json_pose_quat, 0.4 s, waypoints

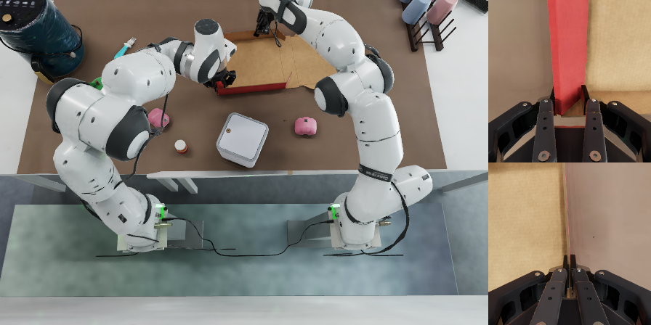R 716 -45 36, -7 37 -92, 100 4 -6, 4. L 464 105 34, -2 -4 -100, 9 -100 3, 34. Camera -156 16 1131, 27 0 -96, -1 -100 0
{"right": {"position": [0.716, -0.045, 0.036], "rotation": [0.159, -0.683, -0.704, -0.112], "gripper": 0.004}, "left": {"position": [0.464, 0.105, 0.034], "rotation": [0.017, 0.999, 0.046, -0.010], "gripper": 0.034}}

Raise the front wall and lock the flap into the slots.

{"right": {"position": [0.715, -0.045, 0.036], "gripper": 0.000}, "left": {"position": [0.472, 0.114, 0.027], "rotation": [0.000, 0.999, 0.038, -0.001], "gripper": 0.033}}
